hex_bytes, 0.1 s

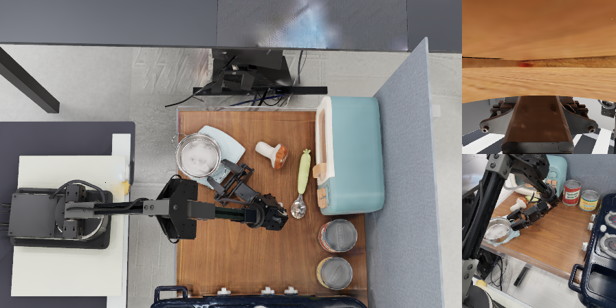R -17 1252 182, -74 26 61, -64 -1 -77, 38. Camera 1288, 1 98 18, 100 -1 0

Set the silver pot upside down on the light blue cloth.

7E07FE7FF8008008005E5
